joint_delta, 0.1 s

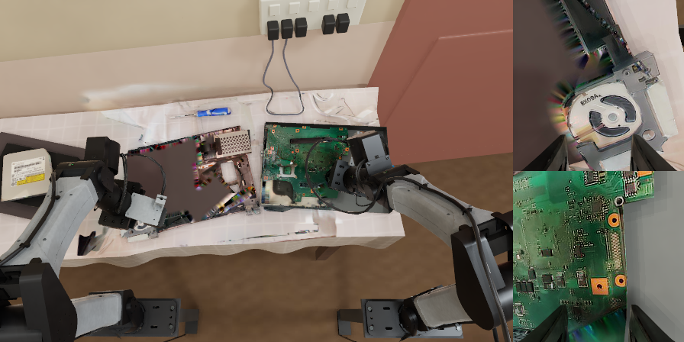R joints 20 94 46 -15 -8 35, 323 -165 26, 36 28 -89, -15 -92 -35, 40. L joints 3 83 50 -57 4 104, 224 311 59, -1 -7 -100, -98 19 -1, 40. Camera 12 7 889, 36 3 -93, 0 -100 -3

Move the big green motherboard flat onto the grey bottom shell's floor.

R499497499504499498499 L503498491498507503499
